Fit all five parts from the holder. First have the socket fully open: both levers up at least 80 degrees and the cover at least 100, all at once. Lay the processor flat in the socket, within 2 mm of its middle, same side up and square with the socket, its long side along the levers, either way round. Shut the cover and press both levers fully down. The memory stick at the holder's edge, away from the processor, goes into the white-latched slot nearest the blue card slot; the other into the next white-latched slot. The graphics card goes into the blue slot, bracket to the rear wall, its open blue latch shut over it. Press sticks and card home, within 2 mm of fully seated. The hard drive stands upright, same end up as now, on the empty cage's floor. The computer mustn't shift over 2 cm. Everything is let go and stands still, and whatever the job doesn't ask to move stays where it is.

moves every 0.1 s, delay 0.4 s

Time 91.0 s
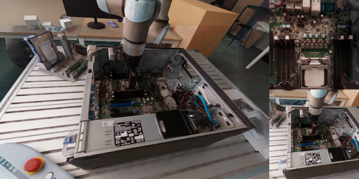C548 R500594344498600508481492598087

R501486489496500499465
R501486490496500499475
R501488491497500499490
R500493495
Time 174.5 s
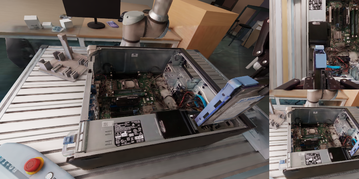C548 R555530284502600499482502598022

R497499500
R497500500500501501490
R497500500
R497500500
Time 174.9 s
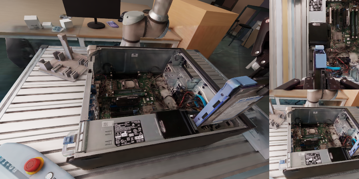C548 R554530283501600498482502598022

hold
hold
hold
hold
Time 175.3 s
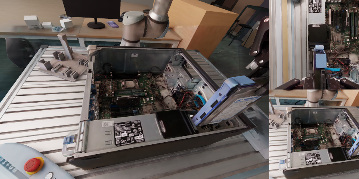C548 R553530283501600498482502598022

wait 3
R501500500499500501490
R502501501499500503490
R503501501
R503502501
R503503500500500502490
R503503500
R502503500
R502502499499500501490
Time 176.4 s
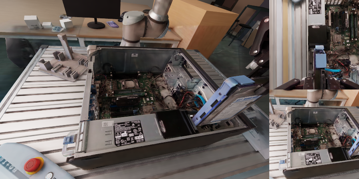C548 R553530284498600497482503598022

R502503499
R502504500500500502490
R502503500
R502503500500500502490
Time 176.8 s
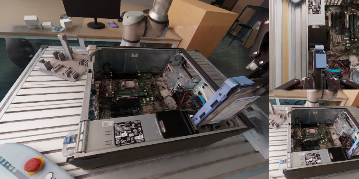C548 R554531284496600497482502598022

R502502500
R502502500
R502503500
R502503500500500501490
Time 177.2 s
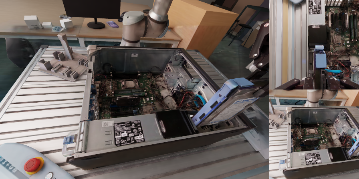C548 R555532284494600496482502598022

R502504500
R501504500
R501504500
R502504500500500501490
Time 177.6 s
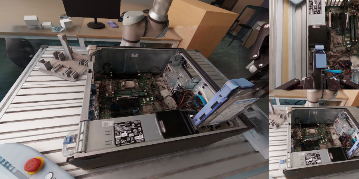C548 R555532284493600496482503598022

R502504500
R501503500
hold
hold
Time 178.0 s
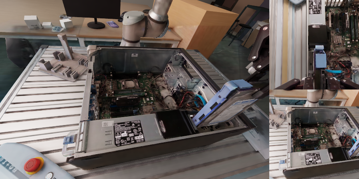C548 R555533284492600496482503598022

hold
hold
R501502500500500501490
R502504500500500502490
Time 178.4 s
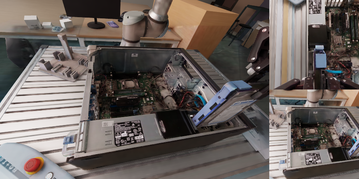C548 R555534284491600496482503598022

R503507500500500503490
R503508500
R503511501499500502490
R503512501499500502490
R502515501
R502515500500500502490
R501512500
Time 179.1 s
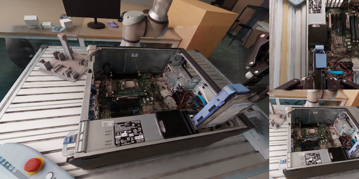C548 R556537284488599495482502598022

R501511500
R500512500
R500515501
R500515501
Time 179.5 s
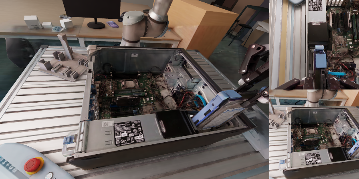C548 R557542284486599495482502598022

R500516501
R500517500
R501515500
R501514500
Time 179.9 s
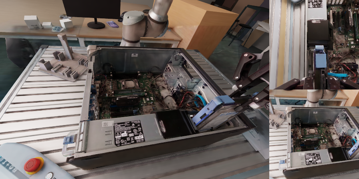C548 R557546284486599495482503598022

R500514500
R500515500
R500513500
R500512500
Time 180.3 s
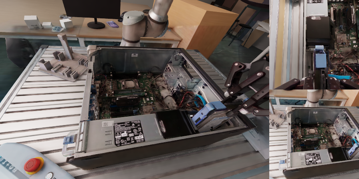C548 R557551284486599495482503598022

R500507500
R500507501
R500507500
R500509500
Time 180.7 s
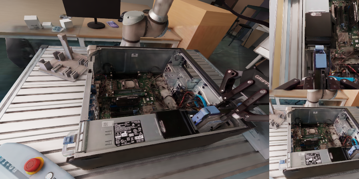C548 R557556284486599495482503598022

R500508500
R500507501
R500506501
R500506500
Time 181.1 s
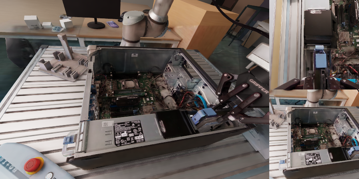C548 R557559284486599495482503598022

R500505500
R500505500
R500504500
R500504500
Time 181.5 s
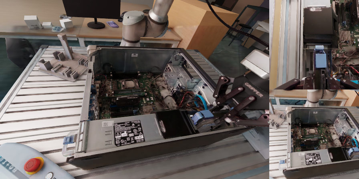C548 R557561284486599495482503598022

R500503500
R500503500
R500503500
R500504500
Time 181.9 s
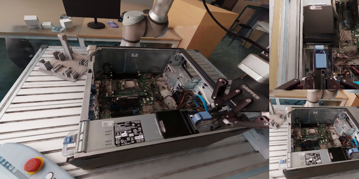C548 R557563284486599495482503598022

R500504501
R500503501
R500503500
R500503500
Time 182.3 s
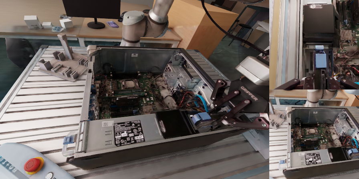C548 R557564284486599495482503598022

R500503500
R500503501
R500503500
R500502500
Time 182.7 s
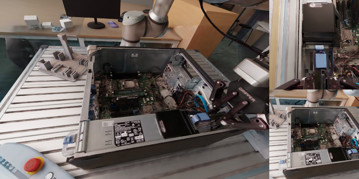C548 R557565284486599495482503598022

hold
hold
hold
hold
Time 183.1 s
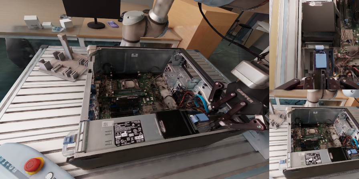C548 R557566284486599495482503598022

hold
R500500500500500500514
R500499500500500500510
R500499500500500500510
hold
R501495500
R502490501
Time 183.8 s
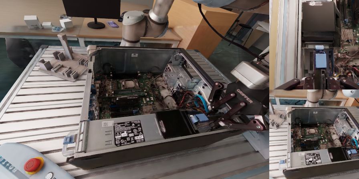C548 R557566284486599495482502598026

R502486501
R502485501
R502485501
R503485501
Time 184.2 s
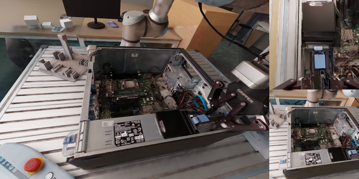C548 R557565284486599495482502598032

R502487501500500500540
R502489500500500500540
R501491501500500500540
R502491501499500500540
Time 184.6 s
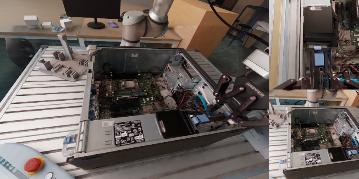C548 R558560285486599495482502598032

R501494501499500500528
R501496500500500500515
hold
hold
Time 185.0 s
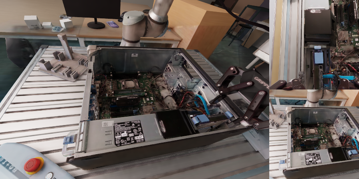C548 R559556285486599495482502598072

hold
hold
R486485506501500498500
R456452522504500492500
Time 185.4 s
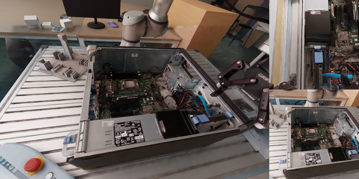C548 R559555285486599495482502598087

R433422541505500487500
R440428542504500487500
R470462525501499493500
R492490507
hold
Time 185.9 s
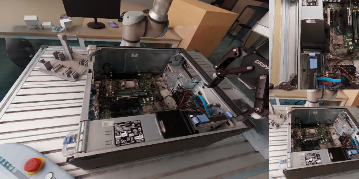C548 R550546289491600498482500598087

hold
hold
hold
hold
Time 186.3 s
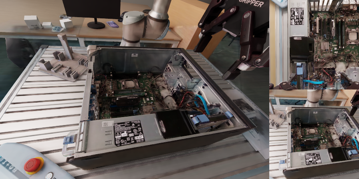C548 R539532298500600500481500598087

hold
hold
hold
hold
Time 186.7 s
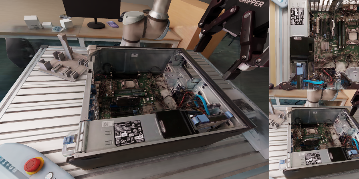C548 R539532298500600500481500598087

hold
hold
hold
hold
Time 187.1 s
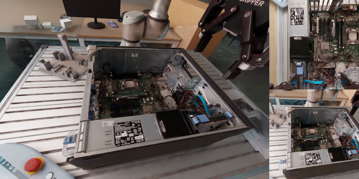C548 R539532298500600500481500598087

done
